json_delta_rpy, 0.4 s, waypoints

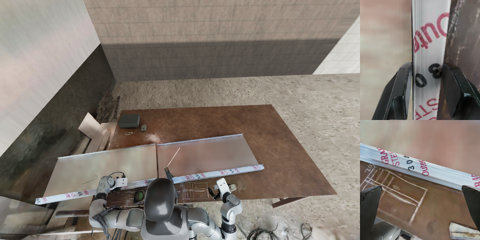R 172 -269 188, 71 35 -61, 43 -90 -2, 82. L 205 354 40, 8 -13 -99, -99 -15 -6, 29. Camera -69 -64 1052, 66 0 -75, -1 -100 0

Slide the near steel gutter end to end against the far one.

{"right": {"position": {"x": 0.0, "y": -0.1, "z": 0.0}}, "left": {"position": {"x": -5.7, "y": -2.5, "z": 0.7}, "rotation": {"roll": 0.4, "pitch": -0.1, "yaw": -1.1}, "grip": 0.00}}
